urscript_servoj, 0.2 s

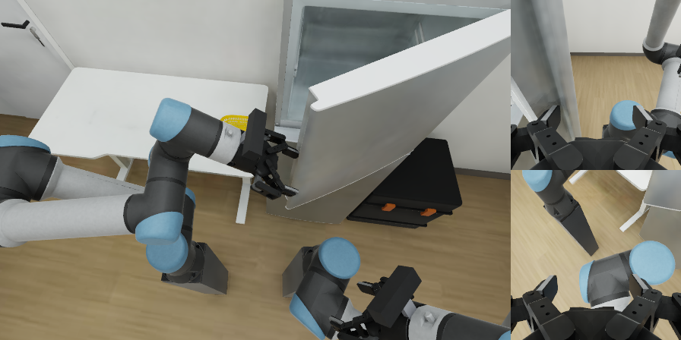R joints -120 -169 109 -58 -90 18, -125 -197 541, 23 40 -89, 69 -71 -14, 85. L joints -267 -135 126 -139 -97 4, 125 -92 607, -7 -85 -53, -100 8 0, 85. Camera -140 -18 1116, 47 2 -88, 4 -100 -1
servoj([-2.0986, -2.9514, 1.9048, -1.0068, -1.5701, 0.3081]) # right
rq_move(0) # right
servoj([-4.6535, -2.3596, 2.2041, -2.4295, -1.6894, 0.0745]) # left
rq_move(0) # left

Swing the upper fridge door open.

servoj([-4.8277, -2.3899, 2.2138, -2.4021, -1.5363, -0.0207]) # left
